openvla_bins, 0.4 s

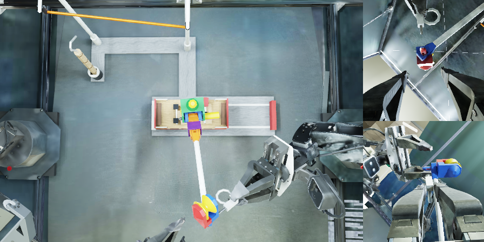R 94 136 509, -78 49 -40, -11 -72 -68, 9. L 14 183 461, 49 -85 -22, -64 -52 57, 46. Camera 857, -2 -8 -100

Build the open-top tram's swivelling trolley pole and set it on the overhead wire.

126 129 127 134 122 128 0 132 122 126 128 128 128 203
